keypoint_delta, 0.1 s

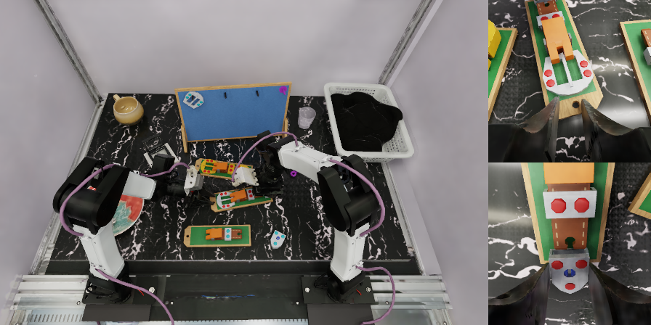R 104 863 437, -24 97 -4, -20 -1 98, 38. L -92 864 404, 95 30 -4, -5 3 -100, 22. Camera 889, 2 84 54, 100 -2 0

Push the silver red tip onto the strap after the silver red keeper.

R495499500497500512503500488 L497508494499505505497509496
